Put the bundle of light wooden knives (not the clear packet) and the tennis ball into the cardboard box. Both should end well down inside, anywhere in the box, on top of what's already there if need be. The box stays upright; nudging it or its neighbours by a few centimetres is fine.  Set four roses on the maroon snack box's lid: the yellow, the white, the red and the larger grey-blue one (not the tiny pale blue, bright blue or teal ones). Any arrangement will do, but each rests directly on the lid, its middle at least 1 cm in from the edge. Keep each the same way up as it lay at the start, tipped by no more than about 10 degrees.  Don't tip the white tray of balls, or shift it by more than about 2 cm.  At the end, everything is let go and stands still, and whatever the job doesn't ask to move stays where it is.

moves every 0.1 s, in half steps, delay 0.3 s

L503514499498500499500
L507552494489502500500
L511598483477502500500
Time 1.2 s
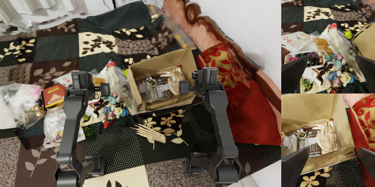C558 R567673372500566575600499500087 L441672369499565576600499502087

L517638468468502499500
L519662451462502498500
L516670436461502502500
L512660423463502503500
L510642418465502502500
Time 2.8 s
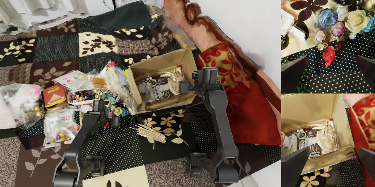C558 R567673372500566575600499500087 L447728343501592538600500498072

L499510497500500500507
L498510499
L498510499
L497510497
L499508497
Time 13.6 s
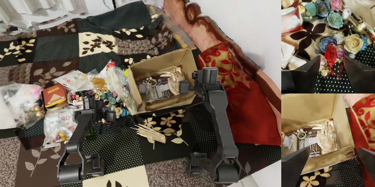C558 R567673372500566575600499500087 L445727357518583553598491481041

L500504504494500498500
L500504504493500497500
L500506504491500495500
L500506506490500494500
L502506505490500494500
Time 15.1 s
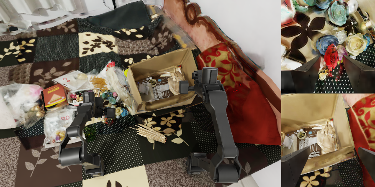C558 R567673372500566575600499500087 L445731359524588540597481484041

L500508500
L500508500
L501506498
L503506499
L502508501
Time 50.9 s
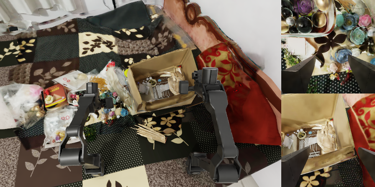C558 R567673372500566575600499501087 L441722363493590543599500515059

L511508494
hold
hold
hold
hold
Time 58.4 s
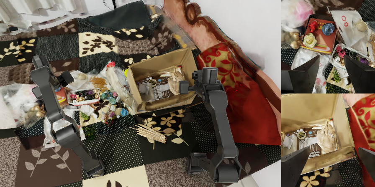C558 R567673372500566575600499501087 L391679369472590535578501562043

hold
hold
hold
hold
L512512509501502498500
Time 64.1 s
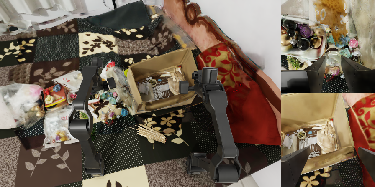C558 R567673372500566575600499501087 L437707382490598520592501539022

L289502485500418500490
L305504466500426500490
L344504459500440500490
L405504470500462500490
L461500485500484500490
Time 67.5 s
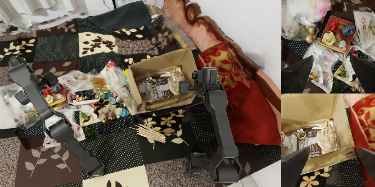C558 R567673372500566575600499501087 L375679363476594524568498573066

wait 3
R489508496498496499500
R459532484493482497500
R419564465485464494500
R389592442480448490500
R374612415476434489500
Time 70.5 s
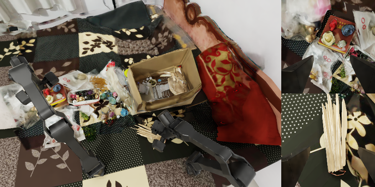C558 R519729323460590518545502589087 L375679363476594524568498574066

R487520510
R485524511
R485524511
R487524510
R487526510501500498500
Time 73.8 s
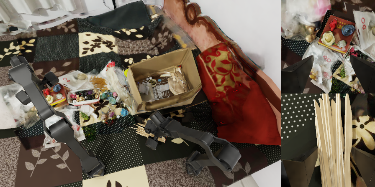C558 R512735327463591518544500590056 L375679363476594524568498574066

R493390506505502498490
R501392520503502497490
R507390526503502497490
R516398536503504497490
R518402541506502496490
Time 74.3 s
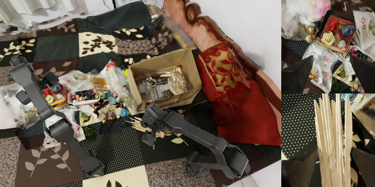C558 R509708328465591522546497589056 L375679363476594524568498574066

R527408553506502496490
R531412557506502496490
R535418565506502496490
R538422568506502496490
R543428572
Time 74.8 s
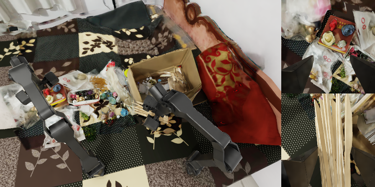C558 R514684341468591526548492587056 L375679363476594524568498574066

R544430575503502497490
R526460544
R508488514
hold
hold
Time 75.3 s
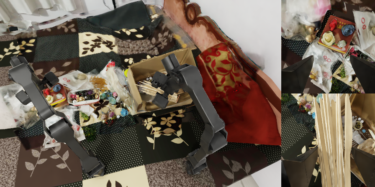C558 R523667357470591529549488587056 L375679363476594524568498574066

hold
R500506511
R499520540501496498490
R503544581499492497490
R511570616497488497490
R524594638497486497490
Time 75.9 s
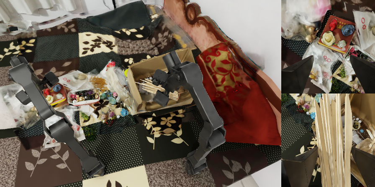C558 R523669360470591529548488587056 L375679363476594524568498574066

R540614651498484499490
R558628649500484500490
R574636636501484503490
R581636613501484503490
R576624587503486503490
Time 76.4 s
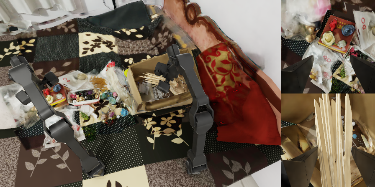C558 R531694393468592523538491592056 L375679363476594524568498574066

R564598561503490503490
R540560535
R516522515
R501506503
R500504500
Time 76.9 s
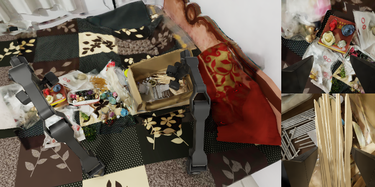C558 R548722412462590520529491595055 L375679363476594524568498574066

hold
R500504500
R501504498
R501504498
hold
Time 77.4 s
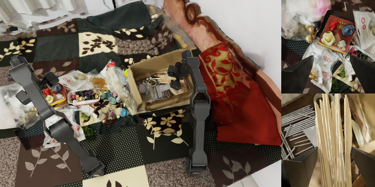C558 R548722413462590521528490595055 L375679363476594524568498574066

hold
hold
R500502500500500500527
R500502500500500500527
R500500500500500500523
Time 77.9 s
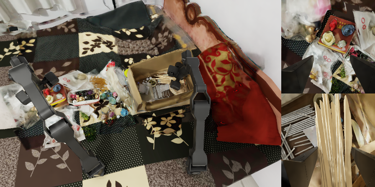C558 R548722413462590521528490595055 L375679363476594524568498574066

R499496502
R499494502
hold
hold
R500464500504502500500
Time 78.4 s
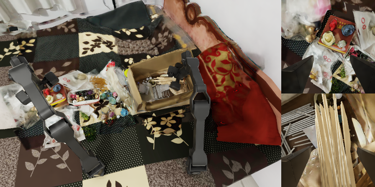C558 R548723412462590520528491595083 L375679363476594524568498574066

R501432498507502498500
R508404497515504499500
R513396494520506499500
R523398490527508497500
R530398488529508496500
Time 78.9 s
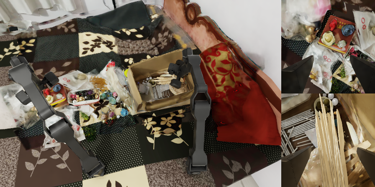C558 R548711412463589525529485594083 L375679363476594524568498574066

R540404485531510497500
R545404483533510498500
R550410481535510498500
R554414478535510498500
R558418477535510498500
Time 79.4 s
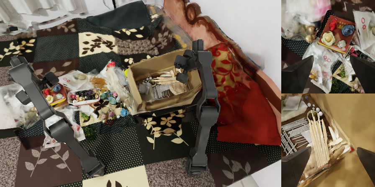C558 R557686410468580550536461585083 L375679363476594524568498574066

R561422476533510498500
R537454487520506499500
R510486495507502498500
R498504499
hold
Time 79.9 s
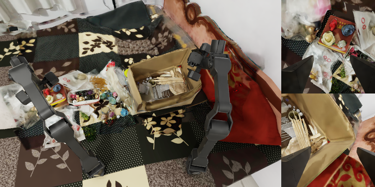C558 R570666406474563573542439568083 L375679363476594524568498574066

hold
hold
hold
hold
hold
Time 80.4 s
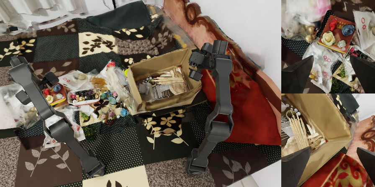C558 R570667406474564573541439568083 L375679363476594524568498574066

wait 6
L502502507502504501500
L511508528501516503500
L523518556503530503500
L538526585505546504500
L553536608504558506500
L572544624505570508500
L594548635508578512500
L613554640512584513500
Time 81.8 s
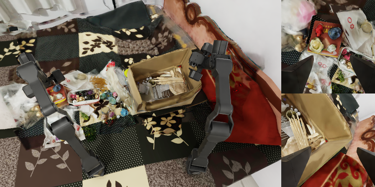C558 R570667406474564573541439568083 L381684379482593533586499551066

L633560637513588516500
L652560629517590517500
L665562617519590518500
L676560600521588517500
L677560581521584517500
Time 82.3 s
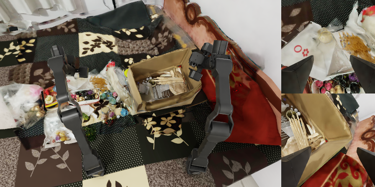C558 R570667406474564573541439568083 L411699412503587549598507480066

L673558563524578516500
L661552545523570513500
L643544530522560511500
L618536518518550509500
L588528510515538506500
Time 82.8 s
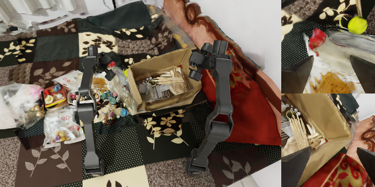C558 R570667406474564573541439568083 L454714432531579553560527425066

L552516505509522504500
L519504501504508501500
hold
hold
hold
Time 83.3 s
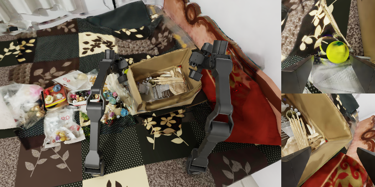C558 R570667406474564573541439568083 L473720434543575551536538414066

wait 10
L506502500
L509502499
L511504498499502502500
L511504498
L511500500
L509502499
L509502499501500503500
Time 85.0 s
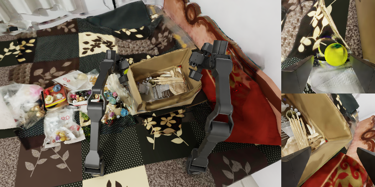C558 R570667406474564573541439568083 L474721434542575550535537414066

L509502499
L509502499
L510502497
L511502498
L514504497499502502500
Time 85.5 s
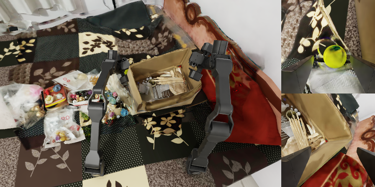C558 R570667406474564573541439568083 L475721434541576550534538414066

L516504498
L516504498501502503500
L519506496
L517510496
L512508496
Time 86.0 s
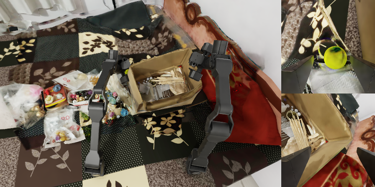C558 R570667406474564573541439568083 L476720434540576551534540415066

L510508495
L510508495
L510508495
L510508497
L510508495
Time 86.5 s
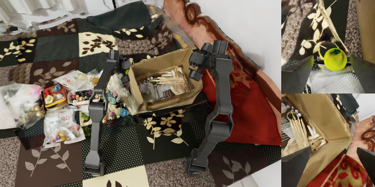C558 R570667406474564573541439568083 L477720434540575552533541415066

L510506497
L510508495
L510506495
L510508495
L510508497
L513510494496504500500
L516510493496504500500
L514512491494504500500
L516512491494504500500
L516512491496506500500
L511510494
L511508494
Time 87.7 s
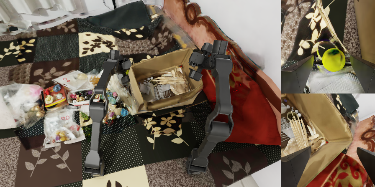C558 R570667406474564573541439568083 L478721433540577549532538413066

L508506497
L508506497
L507504498
L507504498
L508504497
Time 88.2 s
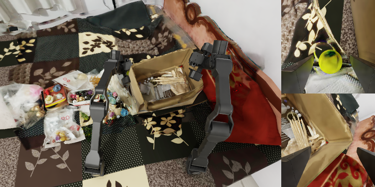C558 R570667406474564573541439568083 L479722432541577548530538413066

L508504497
L508504497
L508504497
L509504499
L505514504
L501524509499502497500
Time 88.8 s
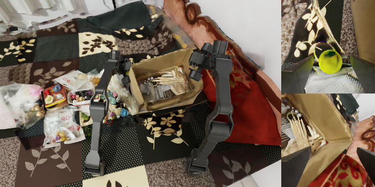C558 R570667406474564573541439568083 L479722432541577548530538413066

L500530511499504497500
L499536513501504498500
L499522508
L497518507501504498500
L496520509
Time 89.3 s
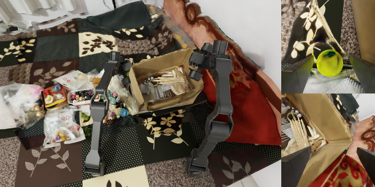C558 R570667406474564573541439568083 L479727434544577547530537412066

L500514506500504500478
L497508503500502500478
L497508501497500501491
L497506501497500501495
L497506501497500501495
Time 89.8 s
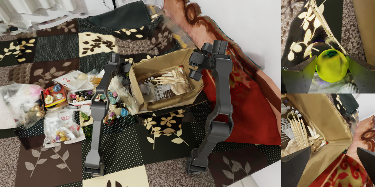C558 R570667406474564573541439568083 L480730435546575547528538412050

L500504500497500501495
L488480498497500501505
L479456494499500502500
L469422486502496505500
L471394480506496507500
L477384472509494510500
L483388466511492511500
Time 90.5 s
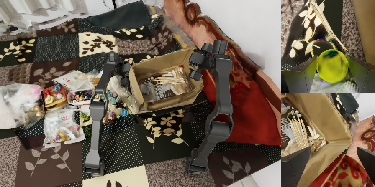C558 R570667406474564573541439568083 L476724434545576547528538412050

L497392458513492511500
L505392453513492511500
L512396447515490512500
L518400443515488512500
L526402439515488512500
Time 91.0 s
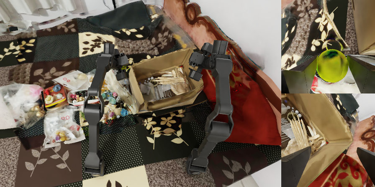C558 R570667406474564573541439568083 L473697426534575557529549418050

L529402436516490513500
L535408432516490513500
L537412433515490512500
L541416432515490512500
L542418430515490512500
